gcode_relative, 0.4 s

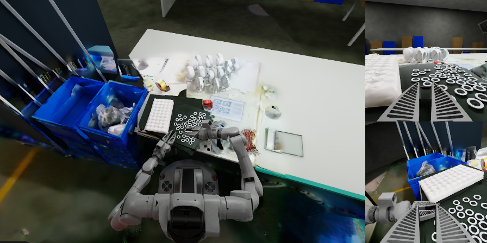R 527 11 217, 30 86 -42, 87 -43 -25, 33. L 585 110 88, 88 -46 -11, -46 -89 0, 22. Camera -129 -7 1376, 54 3 -84, 2 -100 -3

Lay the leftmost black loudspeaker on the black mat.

T1 G91 G1 X0.0 Y0.0 Z0.0 A0.0 B0.0 C0.0 S34.0
T2 G91 G1 X-0.1 Y0.5 Z-8.4 A0.1 B0.1 C0.1 S19.1
